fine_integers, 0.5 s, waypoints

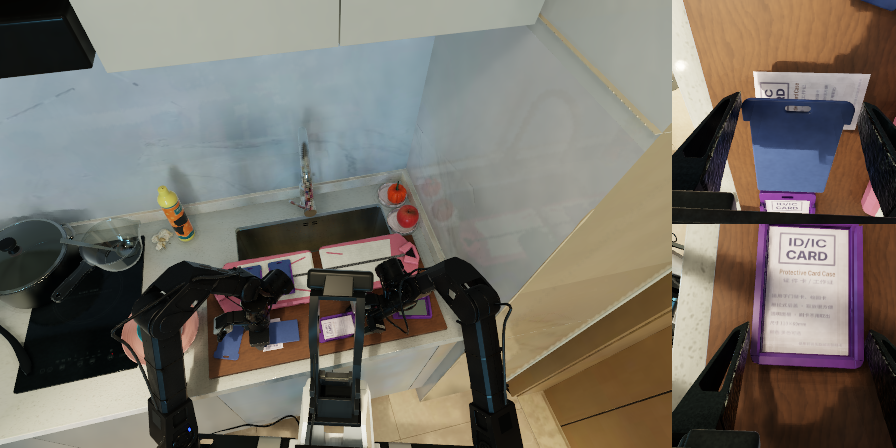R 298 -43 31, -18 73 -66, 97 24 1, 66. L 245 196 63, -2 6 -100, 98 20 -1, 67. Camera -104 2 1071, 57 1 -82, 4 -100 1
29761,-4273,3101,-14705,-18873,-6704,6631,24550,19647,6306,-19587,-23865,-544,6660

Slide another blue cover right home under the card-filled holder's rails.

29760,-4276,3102,-14714,-18881,-6685,5218,25112,15701,6006,-19262,-23917,-743,5022
